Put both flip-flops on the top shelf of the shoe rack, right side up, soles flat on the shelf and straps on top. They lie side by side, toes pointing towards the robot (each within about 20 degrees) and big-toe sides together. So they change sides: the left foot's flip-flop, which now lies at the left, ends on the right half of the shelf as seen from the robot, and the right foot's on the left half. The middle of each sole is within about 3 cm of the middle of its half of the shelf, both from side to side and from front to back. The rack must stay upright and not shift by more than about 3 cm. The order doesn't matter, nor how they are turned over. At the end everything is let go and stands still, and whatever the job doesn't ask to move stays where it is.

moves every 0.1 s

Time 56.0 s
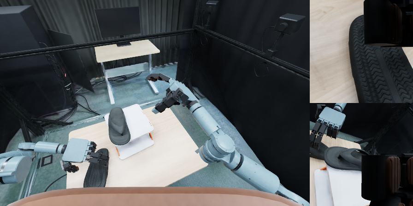C543 R497590351425565486514495401137e591618271 L406681326479597509591516538129e369601286 E500543

L501505501
L503510502
L504512502499500499500
L504512502
L503512503
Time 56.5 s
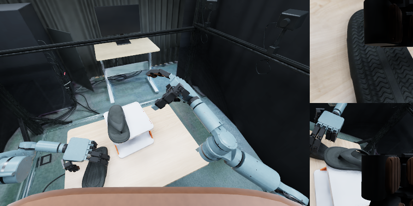C543 R503585350425565486514495401137e597617273 L413681326480598508591516538129e376601287 E500543

R500497499 L503511502
R500496499e501500504 L503511502
R500495500 L503510501
R500496500 L502509499
R500496500 L502506500
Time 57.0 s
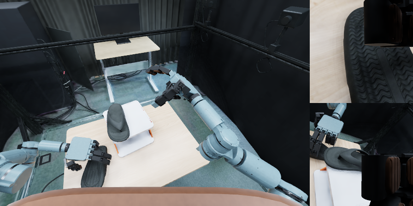C543 R502582350425565487513495401137e595616275 L413682328480598508591516538129e375602288 E500543

R500497499 L502507500
L502508501
L501505500
L501505500
R500498500 L501505500
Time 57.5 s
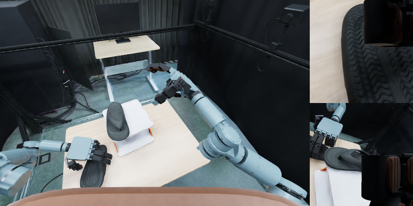C543 R502579352425565486515495401137e597615280 L415682329480598509591515539129e377602289 E500543

R500498500 L500505500
L499505499
L500506500
L500505500
L500504499
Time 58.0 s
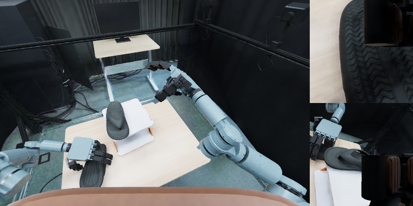C544 R501583351425565486514495401137e595620279 L414689328480598508591515538129e375608289 E500543

L500503500
L500502500
L500503500
L500503500
L500503499
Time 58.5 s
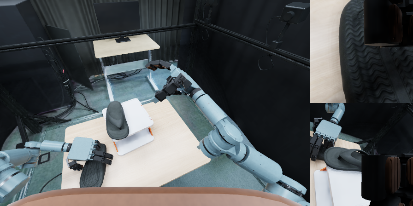C544 R501583351425565486514495401137e595620279 L415689329480598509591515538129e376608289 E500543

L500503499
L499503500
L500503500
Re501500499 L500504500
L500503500
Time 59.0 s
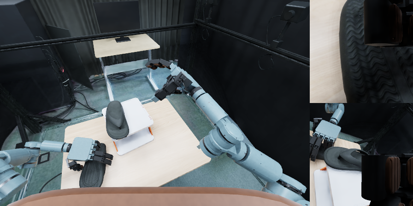C543 R499573351425565486514495401137e593611280 L413681328480598508591515538129e374600289 E500543

L500503500
L500503499
L500503500
L500502500
Re501498496
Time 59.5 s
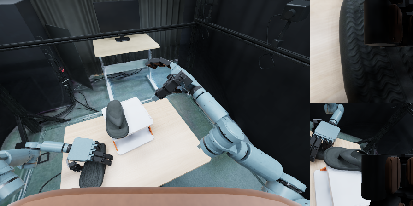C543 R499572351425565486514495401137e593610281 L413682328480598508591515538129e374600289 E500543

Re501497496 L500500500500500500460e502496500
Re501496496 L500500500500499500460e503496500
Re501496496 L500500500500499500460
Re501497496 L500500500500500500460
Re501497496 L501500500500500500460
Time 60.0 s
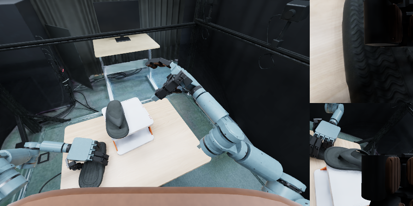C543 R499572351426565486514495401137e593610281 L412681328480598508591516538097e375599290 E500543

Re501497496 L500501500500500500460
Re501497496 L500501500500500500460e498498497
Re501497496
Re501497496
Re501497496
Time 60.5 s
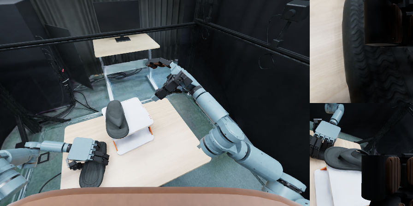C543 R499572351426565486514495401137e593610281 L413681328480598508591515538097e375599290 E500543

Re501497496
L498495499
L496489497
L495486497e522469531
Re500505505 L496486497e526467536
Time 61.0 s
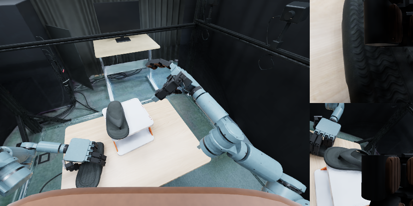C544 R501582351426566486514495401137e595619280 L411689327479597509591516538097e379605293 E500543

R499503500 L501482499e515471525
R500503500 L498484501
L495488499501500501490
L496492500
L496491500
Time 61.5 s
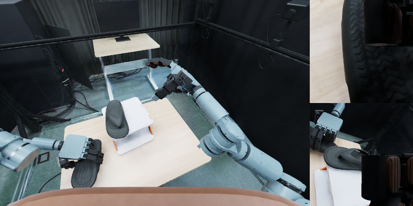C543 R499572351426565486514495401137e593610281 L408671325479597509591516538097e382583301 E500543

L495489499
L495488499
L494488499
L494488499
L495488499
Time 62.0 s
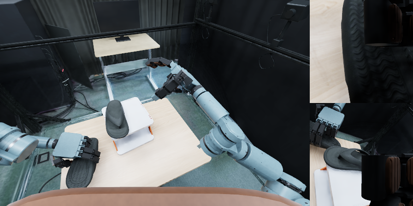C543 R499572351426565486514495401137e593610281 L406664324480598509591516538096e383577304 E500543

L494488499
L495492501
L498498502
hold
hold
L498501501
L498500501
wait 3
B503504505
B504507511
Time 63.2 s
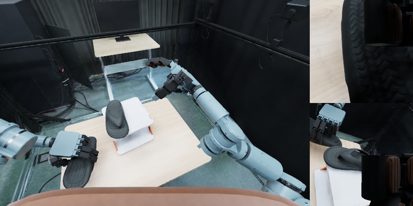C543 R499572351426565486514495401137e592610282 L405661324479597509591516538096e383574305 E500543

B506511516
B506513517
B506514520
B506514520
B506514520
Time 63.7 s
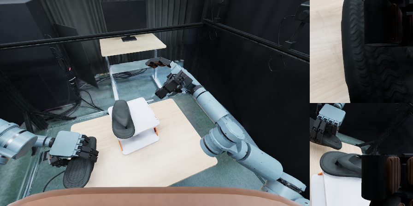C543 R503568349426565486515495401137e596606279 L408658322479597509591516538096e386570303 E500543

B506514520
B506513521
B506513521
B506513521
B506514521
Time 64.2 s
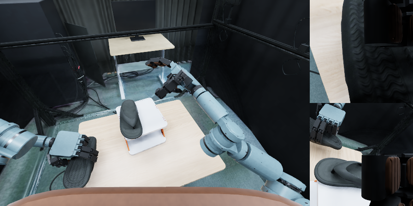C543 R502574350426565486514495401137e596612280 L408663323479597509591516538096e386576304 E500543

B506514520
B506514520
B506514520
B506514520
B506514521
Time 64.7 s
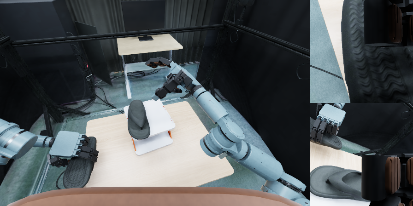C543 R501573351426565486515495401137e595611282 L407662323479597509591516539096e385575304 E500543

B506514521
B507513521
B507513520
B505510515
B503506509
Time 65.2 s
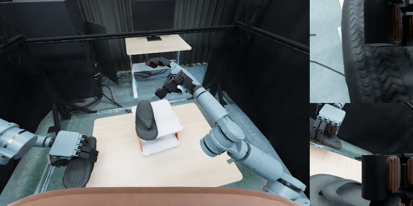C544 R501575349426565486515495401137e595613280 L407664322479597509591516538096e385577303 E500543

hold
hold
hold
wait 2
R502500502499500501500e500501500
R507497506496502505500e501500500
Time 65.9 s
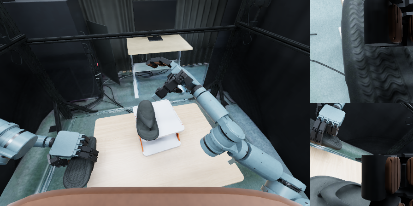C543 R506571354424564485514494401137e599610284 L411661326479597509591516538096e389574307 E500543

R514494510492504509500e501499502
R520493514488506511500e502498503
R525492517484508515500e501497504
R530493519481508517500e502497504
R533496519479509519500e503497504
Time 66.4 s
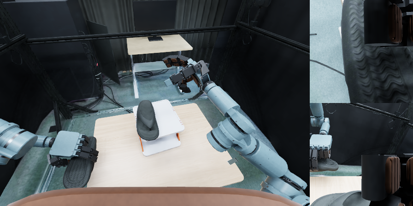C543 R519568363408534482506467406137e600609286 L411661326479597509591516538096e389574307 E500543

R534498516477510521500e503497504
R534503513476509520500e503496505
R534507510476509520500e504496505
R532510506475509519500e504496505
R529513502475508517500e503496505
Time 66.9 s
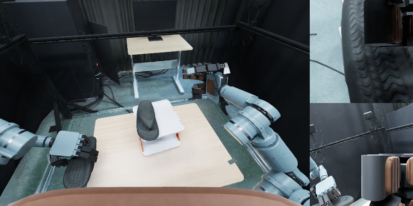C543 R538572369401489495511428431137e602606288 L411661326479597509591516538096e389574307 E500543

R526515497476508516500e503496505
R523517492477507514500e503497504
R519517489479505511500e503497504
R516515487481505509500e503496504
R514514486483504507500e503497504
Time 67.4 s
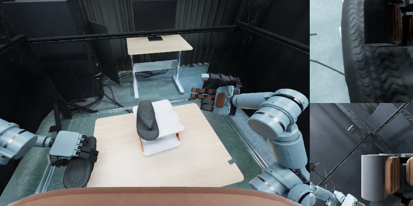C543 R549581363406469516524410464137e604604290 L411661326479597509591516538096e389574307 E500543

R512512486486503505500e502498503
R510509488490502503500e501498502
R507507491493501502500e501499501
R504504495496501501500e501499501
R501501498e500499501
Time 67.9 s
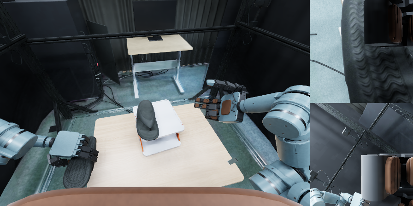C543 R553585358408468524527406477137e604604291 L411661326479597509591516538096e389573307 E500543

hold
hold
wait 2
L502500501e501499501
L507498503502499498490e501499500
L513495506504498495490e500500500
